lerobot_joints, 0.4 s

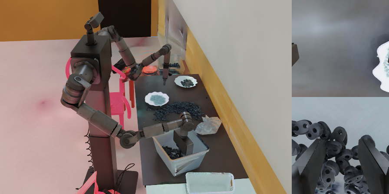R joints 155 -75 -120 -49 34 105 -19, 587 -339 40, 1 0 -100, 50 -87 1, 28. L joints -115 -87 105 -109 -13 135 -22, 444 420 100, -5 0 -100, 0 -100 0, 80. Camera 499 -1560 1294, -9 82 -56, 99 10 0
{"right_j1.pos": 154.7, "right_j2.pos": -75.0, "right_j3.pos": -119.7, "right_j4.pos": -48.6, "right_j5.pos": 34.3, "right_j6.pos": 105.4, "right_j7.pos": -18.6, "right_grip.pos": 35, "left_j1.pos": -115.1, "left_j2.pos": -87.3, "left_j3.pos": 105.3, "left_j4.pos": -108.8, "left_j5.pos": -12.9, "left_j6.pos": 134.5, "left_j7.pos": -21.7, "left_grip.pos": 100}

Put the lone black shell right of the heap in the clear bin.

{"right_j1.pos": 158.0, "right_j2.pos": -76.3, "right_j3.pos": -116.7, "right_j4.pos": -59.4, "right_j5.pos": 39.0, "right_j6.pos": 116.2, "right_j7.pos": -15.5, "right_grip.pos": 36, "left_j1.pos": -115.1, "left_j2.pos": -87.3, "left_j3.pos": 105.3, "left_j4.pos": -108.8, "left_j5.pos": -12.9, "left_j6.pos": 134.5, "left_j7.pos": -21.7, "left_grip.pos": 100}
